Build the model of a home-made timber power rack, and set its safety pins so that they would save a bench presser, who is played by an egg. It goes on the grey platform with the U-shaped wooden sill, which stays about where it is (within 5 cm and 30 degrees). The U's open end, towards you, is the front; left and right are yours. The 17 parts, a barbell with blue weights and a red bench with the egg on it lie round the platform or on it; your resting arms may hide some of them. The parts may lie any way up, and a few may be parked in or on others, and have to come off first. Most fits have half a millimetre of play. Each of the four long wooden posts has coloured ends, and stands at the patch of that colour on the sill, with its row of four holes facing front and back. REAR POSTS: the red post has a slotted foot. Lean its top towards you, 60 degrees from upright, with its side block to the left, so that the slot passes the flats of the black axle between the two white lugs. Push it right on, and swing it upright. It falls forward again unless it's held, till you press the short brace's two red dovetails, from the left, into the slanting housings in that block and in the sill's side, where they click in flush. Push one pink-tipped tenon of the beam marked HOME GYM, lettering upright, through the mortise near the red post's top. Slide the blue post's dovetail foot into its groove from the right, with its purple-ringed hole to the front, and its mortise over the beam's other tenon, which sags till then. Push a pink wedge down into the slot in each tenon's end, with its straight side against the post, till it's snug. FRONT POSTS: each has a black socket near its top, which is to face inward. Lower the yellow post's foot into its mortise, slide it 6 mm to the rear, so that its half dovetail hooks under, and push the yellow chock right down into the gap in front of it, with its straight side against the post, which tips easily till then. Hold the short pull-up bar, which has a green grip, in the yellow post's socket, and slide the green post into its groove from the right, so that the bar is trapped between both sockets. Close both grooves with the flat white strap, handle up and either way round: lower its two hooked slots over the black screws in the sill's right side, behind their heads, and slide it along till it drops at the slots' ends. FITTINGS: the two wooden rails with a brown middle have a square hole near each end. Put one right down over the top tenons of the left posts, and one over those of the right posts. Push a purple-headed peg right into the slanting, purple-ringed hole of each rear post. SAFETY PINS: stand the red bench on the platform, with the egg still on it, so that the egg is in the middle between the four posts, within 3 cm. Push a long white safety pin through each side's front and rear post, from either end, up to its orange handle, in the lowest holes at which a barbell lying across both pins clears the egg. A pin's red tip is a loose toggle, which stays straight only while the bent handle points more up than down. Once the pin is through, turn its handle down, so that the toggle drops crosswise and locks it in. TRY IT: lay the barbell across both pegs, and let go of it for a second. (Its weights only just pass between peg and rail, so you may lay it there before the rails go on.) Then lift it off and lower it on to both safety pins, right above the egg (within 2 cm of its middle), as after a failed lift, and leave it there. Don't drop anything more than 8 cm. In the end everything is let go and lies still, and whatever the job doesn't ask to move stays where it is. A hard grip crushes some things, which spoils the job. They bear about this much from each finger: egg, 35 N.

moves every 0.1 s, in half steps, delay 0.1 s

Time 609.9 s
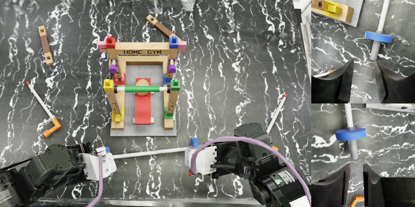C570 R542686288452580537498457590021 L460681280548575546526537411033

R494522506512478507500 L490522493517512517500
R488508509512480509500 L490514501515508513500
R483496511510482509500 L492516504515506511500
R483488511510486507500 L492518508515506511500
R482488509508490508500 L494522506515508511500
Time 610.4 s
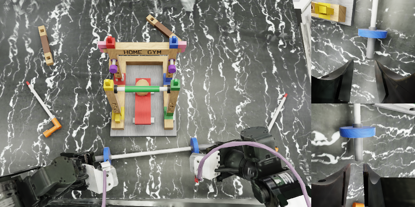C570 R543690288449578536493455589021 L459683278548574547518544412033

R484488507506492506500 L496524504513508511500
R486488507506492506500 L496522506513508511500
R488490505504492506500 L498522506513508511500
R492492504504494504500 L496518506510504509500
R494494502 L496512506510502507500
